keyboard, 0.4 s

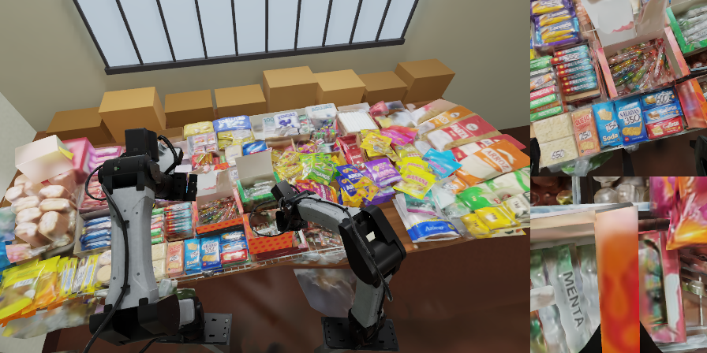R 87 834 448, -3 97 26, 99 0 10, 11. L -239 555 406, 2 87 49, 100 0 -3, 98. Camera 971, 0 78 63, 100 0 0

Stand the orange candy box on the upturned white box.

R> d13 r26 s27 x3
